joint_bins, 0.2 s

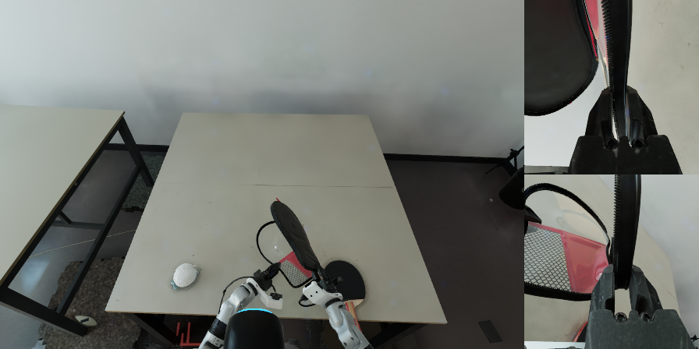R joints 17 -62 -2 -44 17 17 -5, 291 -179 172, 95 29 -12, 30 -69 66, 14. L joints -15 7 -22 -6 69 -15 -23, 322 -59 105, 69 -71 -12, -17 -1 -98, 12. Camera -73 -16 1034, 67 1 -74, 1 -100 -1

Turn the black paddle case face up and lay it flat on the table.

125 149 112 128 195 141 127 0 136 133 128 107 132 133 113 0
